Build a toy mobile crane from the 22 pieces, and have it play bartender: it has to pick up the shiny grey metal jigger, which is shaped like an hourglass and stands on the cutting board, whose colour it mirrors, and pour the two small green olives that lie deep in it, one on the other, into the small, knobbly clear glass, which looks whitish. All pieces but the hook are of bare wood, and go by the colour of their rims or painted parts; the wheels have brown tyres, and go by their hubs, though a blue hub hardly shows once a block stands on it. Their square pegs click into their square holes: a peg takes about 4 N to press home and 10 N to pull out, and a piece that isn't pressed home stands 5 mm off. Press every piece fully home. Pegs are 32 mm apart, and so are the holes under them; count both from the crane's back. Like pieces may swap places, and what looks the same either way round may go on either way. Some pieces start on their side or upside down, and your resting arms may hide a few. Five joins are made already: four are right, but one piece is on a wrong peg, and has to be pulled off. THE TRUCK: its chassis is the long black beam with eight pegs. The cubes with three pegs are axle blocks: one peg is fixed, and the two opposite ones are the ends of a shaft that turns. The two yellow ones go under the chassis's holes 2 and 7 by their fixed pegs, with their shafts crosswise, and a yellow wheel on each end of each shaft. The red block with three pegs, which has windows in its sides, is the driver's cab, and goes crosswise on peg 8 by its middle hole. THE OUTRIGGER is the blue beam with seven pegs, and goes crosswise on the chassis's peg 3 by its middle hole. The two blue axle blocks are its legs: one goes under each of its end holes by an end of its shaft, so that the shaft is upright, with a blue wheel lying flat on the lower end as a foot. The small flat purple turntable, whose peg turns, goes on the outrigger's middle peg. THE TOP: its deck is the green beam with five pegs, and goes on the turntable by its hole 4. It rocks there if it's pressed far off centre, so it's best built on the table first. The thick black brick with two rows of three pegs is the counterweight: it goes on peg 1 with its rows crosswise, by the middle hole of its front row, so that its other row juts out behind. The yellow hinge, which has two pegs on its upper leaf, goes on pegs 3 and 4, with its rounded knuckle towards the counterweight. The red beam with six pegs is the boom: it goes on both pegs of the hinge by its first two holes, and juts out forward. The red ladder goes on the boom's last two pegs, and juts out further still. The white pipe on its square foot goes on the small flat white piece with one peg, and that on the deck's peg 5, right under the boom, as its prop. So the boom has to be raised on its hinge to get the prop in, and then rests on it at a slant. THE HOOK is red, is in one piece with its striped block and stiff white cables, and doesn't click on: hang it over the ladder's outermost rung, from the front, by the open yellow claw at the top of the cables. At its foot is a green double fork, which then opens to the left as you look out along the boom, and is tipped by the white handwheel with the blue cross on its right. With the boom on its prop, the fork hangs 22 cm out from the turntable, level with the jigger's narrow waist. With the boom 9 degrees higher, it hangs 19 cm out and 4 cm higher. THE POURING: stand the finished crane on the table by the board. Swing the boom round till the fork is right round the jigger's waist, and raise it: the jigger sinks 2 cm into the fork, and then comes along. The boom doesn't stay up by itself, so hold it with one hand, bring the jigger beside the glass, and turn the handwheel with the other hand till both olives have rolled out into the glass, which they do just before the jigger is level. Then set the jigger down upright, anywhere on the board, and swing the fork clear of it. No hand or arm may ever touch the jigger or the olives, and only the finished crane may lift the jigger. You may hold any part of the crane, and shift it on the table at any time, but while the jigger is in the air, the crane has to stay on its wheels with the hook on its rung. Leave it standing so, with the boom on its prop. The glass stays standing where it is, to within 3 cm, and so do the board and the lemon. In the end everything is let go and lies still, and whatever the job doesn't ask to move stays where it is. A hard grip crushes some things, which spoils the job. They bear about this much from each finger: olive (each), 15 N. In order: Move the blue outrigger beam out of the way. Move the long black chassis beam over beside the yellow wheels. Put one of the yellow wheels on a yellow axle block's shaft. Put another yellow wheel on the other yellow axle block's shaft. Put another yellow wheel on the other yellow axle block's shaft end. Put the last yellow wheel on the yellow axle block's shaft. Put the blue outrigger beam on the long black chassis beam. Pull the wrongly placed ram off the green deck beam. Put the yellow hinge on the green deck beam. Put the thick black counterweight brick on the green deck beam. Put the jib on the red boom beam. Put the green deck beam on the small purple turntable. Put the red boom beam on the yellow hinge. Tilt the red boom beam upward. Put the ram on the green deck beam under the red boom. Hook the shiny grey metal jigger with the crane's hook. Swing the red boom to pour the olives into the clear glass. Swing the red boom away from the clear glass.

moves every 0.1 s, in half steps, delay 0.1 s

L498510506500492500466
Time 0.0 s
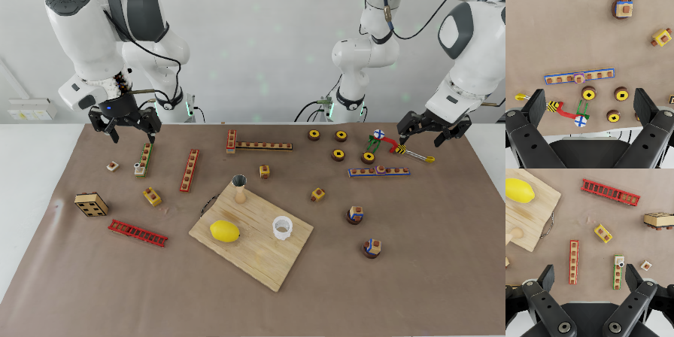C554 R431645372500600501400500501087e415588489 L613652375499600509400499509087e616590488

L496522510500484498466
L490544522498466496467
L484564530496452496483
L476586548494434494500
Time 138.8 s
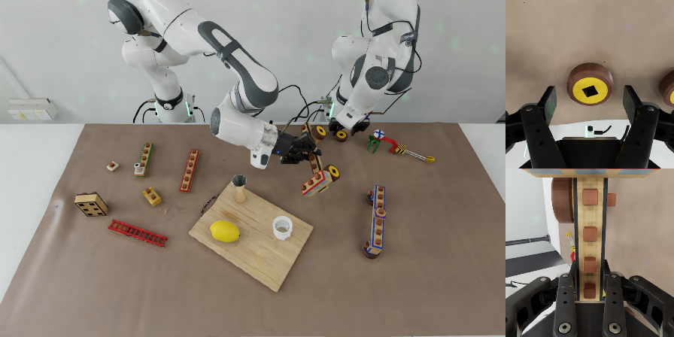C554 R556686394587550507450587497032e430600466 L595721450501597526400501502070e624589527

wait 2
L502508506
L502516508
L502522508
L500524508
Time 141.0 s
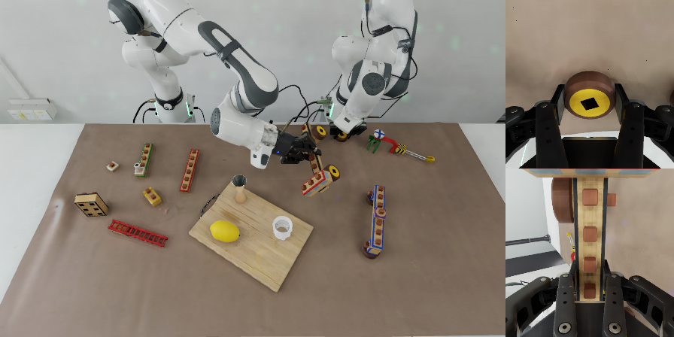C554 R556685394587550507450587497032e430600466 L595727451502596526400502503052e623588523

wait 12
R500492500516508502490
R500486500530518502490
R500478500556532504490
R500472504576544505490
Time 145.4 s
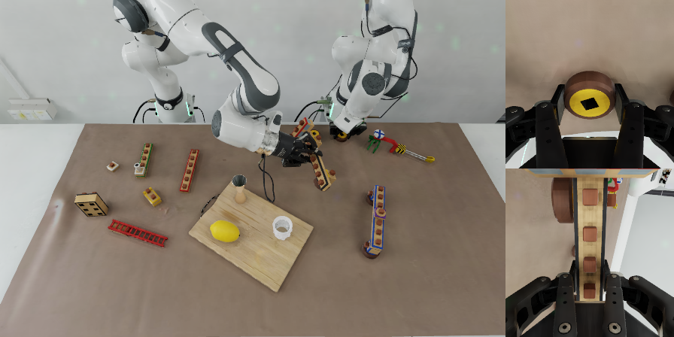C554 R557686393586551506549415517032e433600468 L595727451502596526400501503052e623588523

R492492506
R494496504
hold
hold
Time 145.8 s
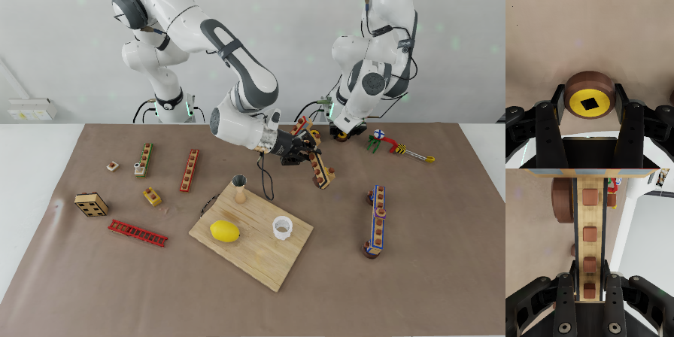C554 R556684394586551506549415518032e433599469 L595727451502596526400501503052e623588523

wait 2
R502502498
R504500498
R504500498
R504500498
R504500498
R504500498
R504500498
R502500498
R502500498
R502500498 L498484502
R502500498 L498470502
R502500498 L492444484498492504490
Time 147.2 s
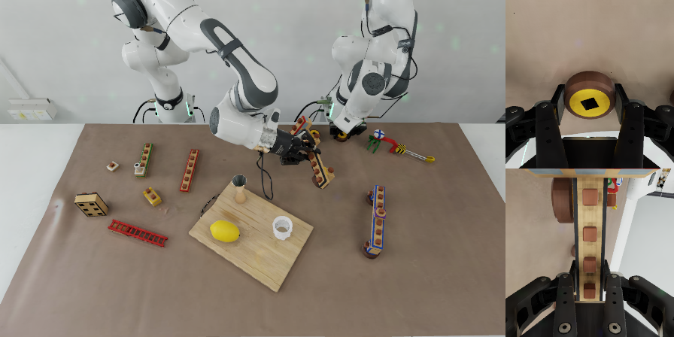C554 R556685394586551506549415518032e433599470 L595727451502596526400501503052e623589524

R502500498 L488420466496484506490
R502500498 L477398430492466512490
R502500498 L471388402490450516490
R502500498 L467386380492436520490
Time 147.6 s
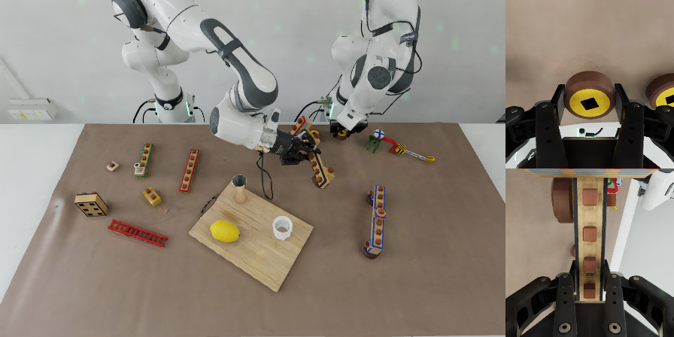C554 R556685394586551506549415518032e433599470 L591716444493597522400495492052e624589527

R502500498 L465390368496430522490
R502500498 L463394362502428526490
R502502498 L461402358506426528490
L461410352514428528490
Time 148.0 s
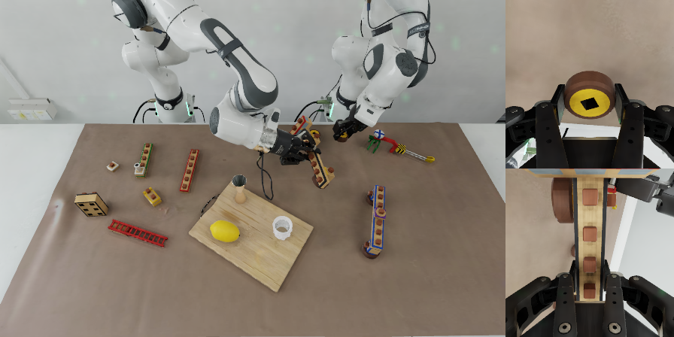C554 R556685394586551506549415518032e433599469 L583699425471595511411478460052e624589525

L461416348518430530490
L461418344522432530490
L461418344524434532490
L461422350528440532490
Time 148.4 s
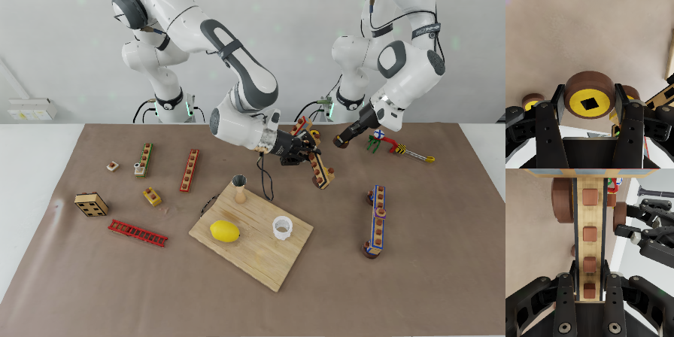C554 R556685394586551506549415518032e433599469 L575685404451587502436466431052e622588516

L463426356528444532490
L465438370528452530490
L467448380526458528490
L469474402524468522490
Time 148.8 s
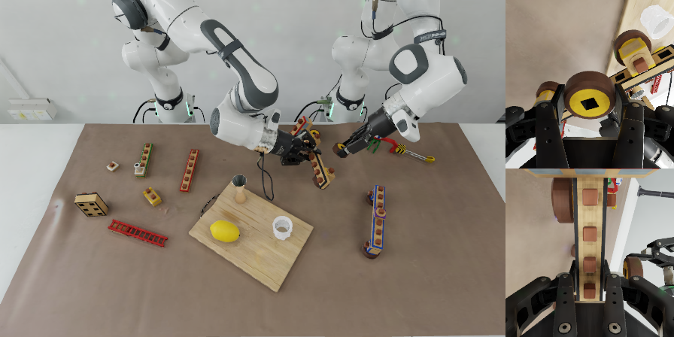C554 R556685394586551506549415518032e433599469 L569674386437577495463464414052e619587505

L471494420520476516490
L474512444516484510490
L480522462512490504490
L488516474508494502490
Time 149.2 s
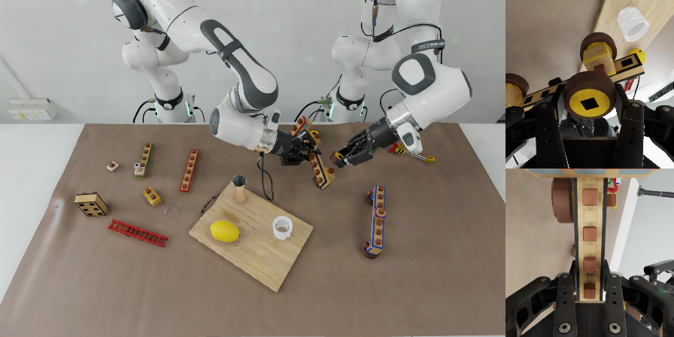C554 R556685394586551506549415518032e433599469 L565674378432573494472467410052e617588497

L494508478506494500490
L498500478504494500490
L500498478504494500490
L500498478504494500490
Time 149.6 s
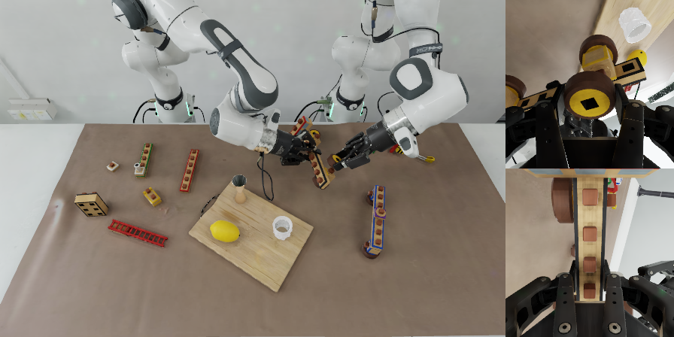C554 R556685394586551506549415518032e433599469 L564675378432573495473468409052e616588495

L500500480504494500490
L500502482
L500504486
L500504490
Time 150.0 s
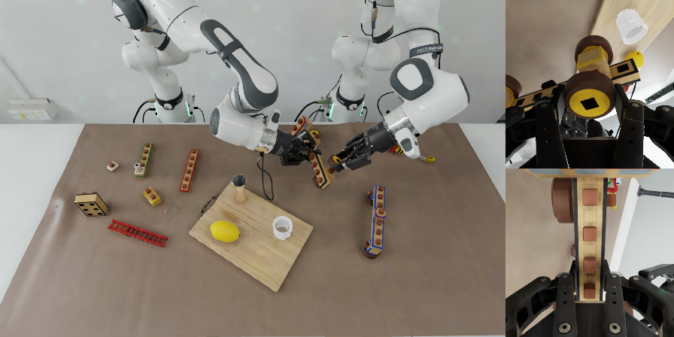C554 R556685394586551506549415518032e433599469 L564675376432573494475469408052e616589494

L500502496
hold
hold
L500496504
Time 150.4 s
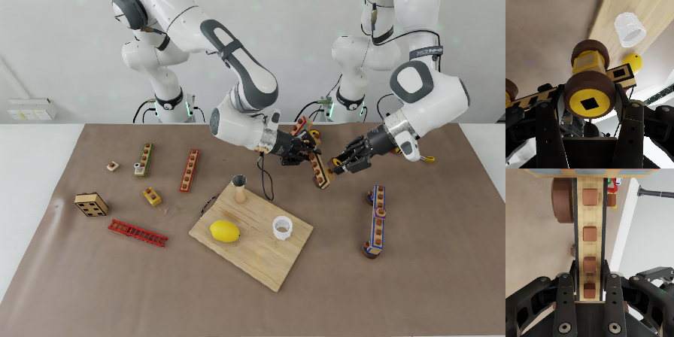C554 R556685394586551506549415518032e433599469 L564675375432573494475469408052e616589493

L500496504
L500496504
L500498504
L500498504
L500498504
L500498504
L500498504
L500498504
L500498504
L500498504
L500498504
L500498504
L500498504
L500498504
L500498504
L500498504
L500498504
L502500504
hold
L502502504
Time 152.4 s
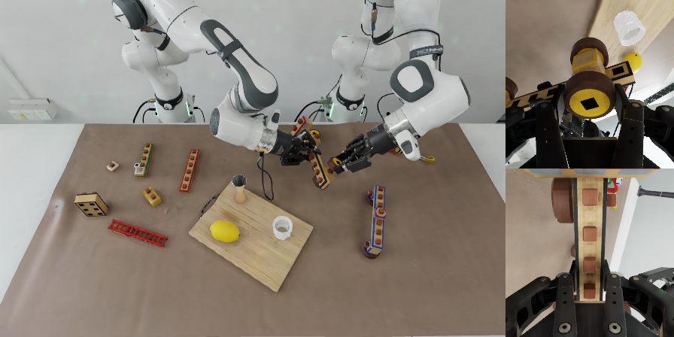C554 R556685394586551506549415518032e433599469 L564675375432573494475469408052e616589493

L502502502
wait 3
L500502500
L500504500502500500490
L500506498
L498506498504498500490
L498506496
L498506494
L498506494
L498508494
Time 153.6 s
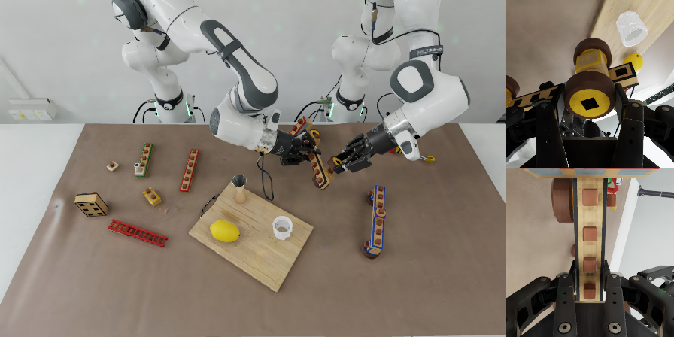C554 R556685394586551506549415518032e433599469 L564675376431573495476471407052e616589493

L498508494
L498508494
L498508492
L498508492502498500490
L498508492
L498508492
L498508492
L498508492
L498506492
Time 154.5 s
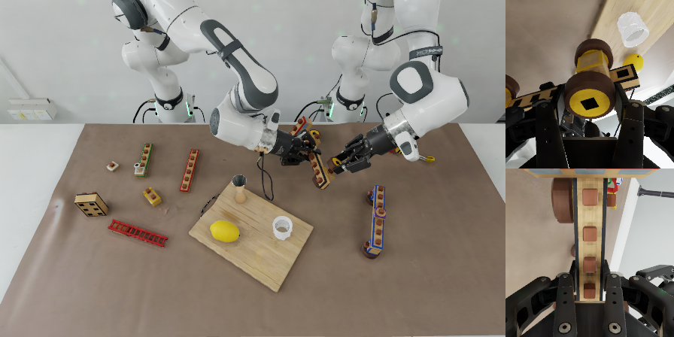C554 R556685394586551506549415518032e433599469 L564676376431573495477471407052e616589493

L498502492
L498500492
L498498492
L498498492
